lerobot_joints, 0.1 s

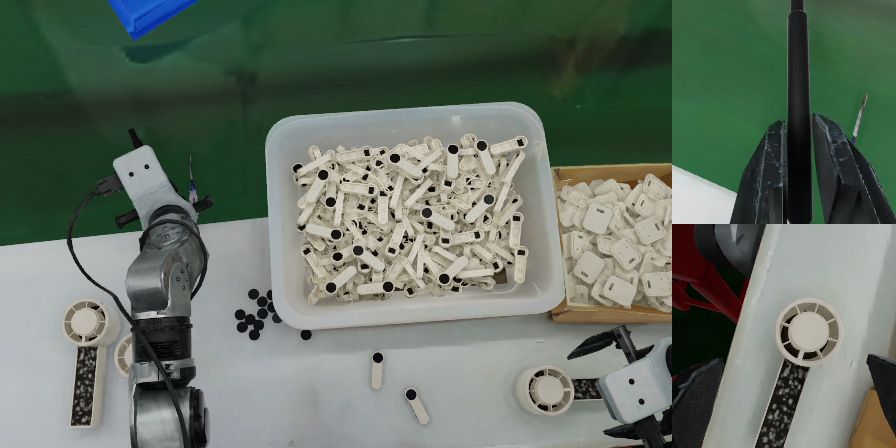R joints -32 -97 76 28 44 -64 73, 131 -294 111, -16 53 -83, 96 27 -1, 80. L joints -51 12 6 36 -27 44 33, 443 196 32, 68 28 -68, 38 -93 0, 11. Camera 149 -11 867, 26 -2 -97, -10 -100 0
{"right_j1.pos": -32.4, "right_j2.pos": -97.1, "right_j3.pos": 76.2, "right_j4.pos": 28.3, "right_j5.pos": 44.2, "right_j6.pos": -63.7, "right_j7.pos": 73.4, "right_grip.pos": 98, "left_j1.pos": -50.6, "left_j2.pos": 11.6, "left_j3.pos": 6.3, "left_j4.pos": 36.4, "left_j5.pos": -27.3, "left_j6.pos": 44.0, "left_j7.pos": 32.5, "left_grip.pos": 14}

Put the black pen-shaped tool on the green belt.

{"right_j1.pos": -32.4, "right_j2.pos": -97.1, "right_j3.pos": 76.2, "right_j4.pos": 28.3, "right_j5.pos": 44.2, "right_j6.pos": -63.7, "right_j7.pos": 73.4, "right_grip.pos": 99, "left_j1.pos": -52.3, "left_j2.pos": 14.2, "left_j3.pos": 4.3, "left_j4.pos": 42.4, "left_j5.pos": -25.9, "left_j6.pos": 41.9, "left_j7.pos": 26.0, "left_grip.pos": 0}
